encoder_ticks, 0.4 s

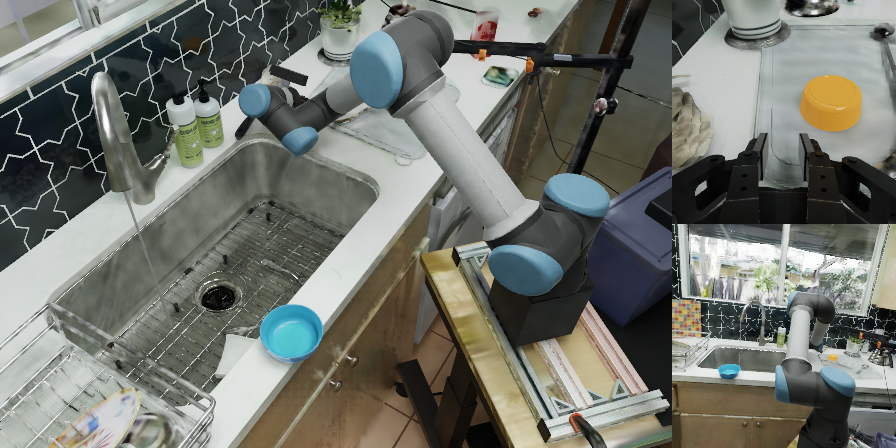R joints -235 -36 83 -160 -145 -294, 376 -665 48, -54 -65 -53, -74 67 -6, 26. Camera 635 671 974, -17 -67 -72, -97 25 0
-631,1638,2990,226,403,-1295,26

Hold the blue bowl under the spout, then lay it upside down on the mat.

-625,1630,2995,225,401,-1297,26
